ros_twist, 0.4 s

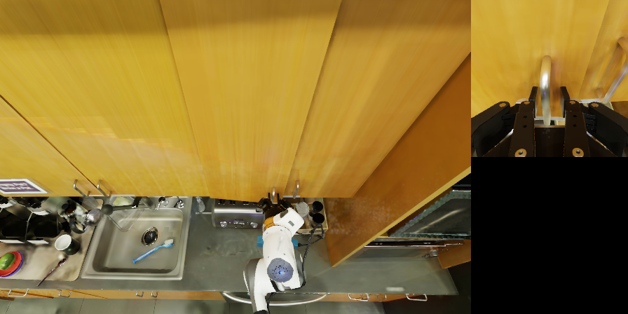R 563 -124 694, 87 -9 -49, -11 -99 0, 30. Camera 148 3 1553, 58 2 -82, -2 -100 -3

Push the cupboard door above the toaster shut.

twist: {linear: {x: 0.019, y: -0.002, z: 0.000}, angular: {x: 0.00, y: 0.00, z: 0.07}}
gripper: {position: 0.029}
